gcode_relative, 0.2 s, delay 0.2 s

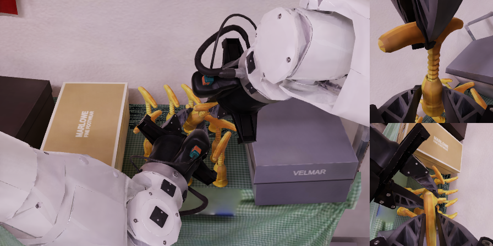R 529 -19 261, 48 39 -79, 81 16 57, 13. L 561 12 203, 95 -29 -11, -30 -74 -60, 28. Camera 14 5 728, 71 3 -70, 3 -100 -2

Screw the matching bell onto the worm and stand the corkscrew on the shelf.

T1 G91 G1 X0.1 Y0.1 Z-0.4 A0.0 B0.0 C0.0 S36.2
T2 G91 G1 X0.1 Y0.1 Z0.4 A0.0 B0.0 C0.0 S0.4
